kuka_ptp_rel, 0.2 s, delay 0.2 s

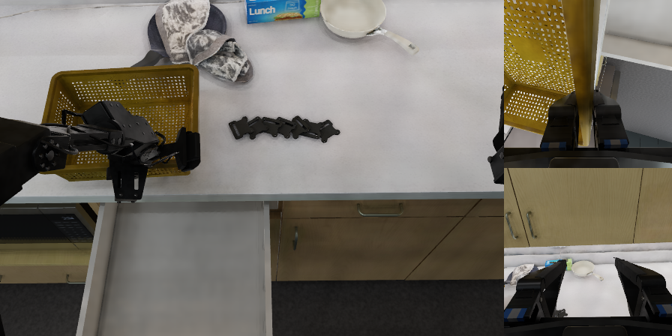R joints 1 -55 68 0 -16 0, 293 -294 463, 100 -1 4, -1 -100 -1, 67. L joints -15 29 23 47 39 31, 413 283 105, 22 42 -88, -97 -4 -26, 11. Camera -15 15 845, 50 1 -87, -1 -100 -2

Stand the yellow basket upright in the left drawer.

L: PTP_REL {A1 0.01, A2 -0.07, A3 0.04, A4 -0.02, A5 0.03, A6 0.08}
L: GRIP(0.0)
